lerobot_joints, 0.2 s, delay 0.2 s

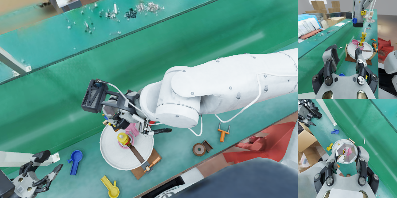R joints 42 -55 -13 -117 33 25 44, 381 37 412, 37 56 -74, 80 -60 -6, 54. L joints -34 14 50 -110 41 -48 30, 345 270 329, 43 -90 -9, -90 -43 0, 50. Camera 216 4 910, 29 -14 -95, -44 -90 0
{"right_j1.pos": 42.1, "right_j2.pos": -54.6, "right_j3.pos": -12.5, "right_j4.pos": -116.7, "right_j5.pos": 32.8, "right_j6.pos": 24.6, "right_j7.pos": 43.5, "right_grip.pos": 45, "left_j1.pos": -34.1, "left_j2.pos": 13.7, "left_j3.pos": 49.7, "left_j4.pos": -109.7, "left_j5.pos": 41.1, "left_j6.pos": -48.4, "left_j7.pos": 30.1, "left_grip.pos": 42}

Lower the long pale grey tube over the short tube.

{"right_j1.pos": 41.9, "right_j2.pos": -53.4, "right_j3.pos": -7.6, "right_j4.pos": -121.6, "right_j5.pos": 31.7, "right_j6.pos": 26.4, "right_j7.pos": 44.7, "right_grip.pos": 11, "left_j1.pos": -31.7, "left_j2.pos": 13.0, "left_j3.pos": 47.8, "left_j4.pos": -109.7, "left_j5.pos": 41.2, "left_j6.pos": -47.8, "left_j7.pos": 31.2, "left_grip.pos": 43}
